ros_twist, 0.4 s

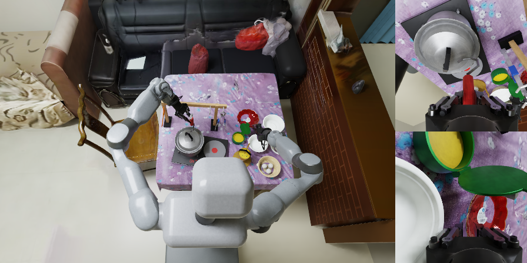R 670 -377 27, 65 22 -73, 67 28 69, 22. L 561 65 309, -26 -53 -81, 86 -51 6, 22. Camera -101 24 1463, 46 0 -89, 0 -100 0

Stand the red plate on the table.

right_twist: {linear: {x: -0.082, y: -0.017, z: 0.096}, angular: {x: -0.12, y: -0.07, z: 0.20}}
right_gripper: {position: 0.022}
left_twist: {linear: {x: 0.000, y: 0.000, z: 0.000}, angular: {x: 0.00, y: 0.00, z: 0.00}}
left_gripper: {position: 0.000}
